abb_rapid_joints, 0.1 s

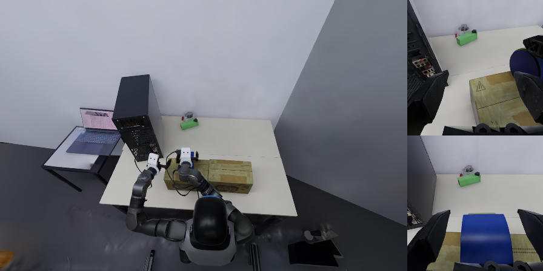R joints -94 28 5 37 40 45 -72, 393 132 268, 94 2 -34, 2 -100 0, 83. L joints -19 79 23 -7 -77 52 -9, 354 269 259, 91 -26 -33, -27 -96 2, 83. Camera -127 14 1055, 64 4 -77, 5 -100 -1
T_ROB_R: MoveAbsJ [-93.8,27.6,5.3,37.3,39.8,44.5,-71.8], vmax, fine, tool0;
T_ROB_R: g_MoveTo 83.1;
T_ROB_L: MoveAbsJ [-19.4,79.4,22.8,-6.9,-77.5,52.4,-9.5], vmax, fine, tool0;
T_ROB_L: g_MoveTo 83.0;

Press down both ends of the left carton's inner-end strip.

T_ROB_R: MoveAbsJ [-86.3,22.9,6.8,15.5,45.5,60.6,-72.7], vmax, fine, tool0;
T_ROB_R: g_MoveTo 42.8;
T_ROB_L: g_MoveTo 83.6;
